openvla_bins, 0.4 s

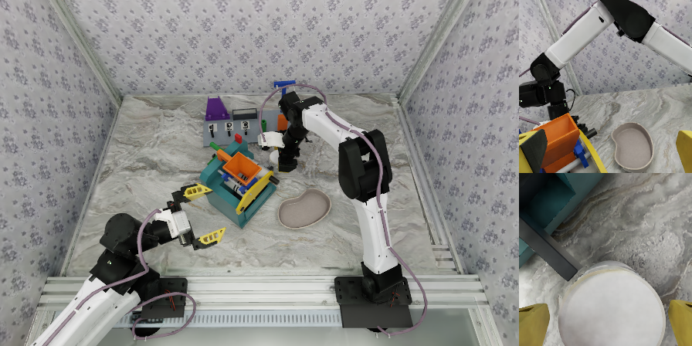R 67 -51 955, -33 51 79, -10 -85 51, 78. L -102 85 639, 93 -35 11, 36 91 -21, 85. Camera 855, -1 -50 -86

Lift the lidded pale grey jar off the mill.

128 132 134 128 128 128 215 128 128 128 128 128 128 236
